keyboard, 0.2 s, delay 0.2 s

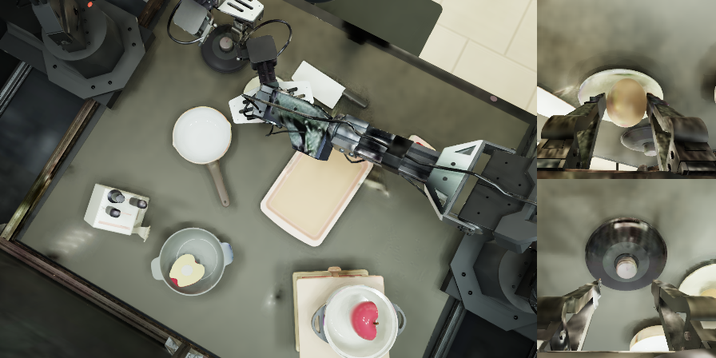R -92 709 394, -13 97 -23, 86 -1 -52, 53. L -7 747 263, -11 92 39, -96 0 -27, 40. Camera 773, 0 99 14, 100 0 0

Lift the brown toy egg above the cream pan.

L> a7 r18 s8 q1 j2 x14
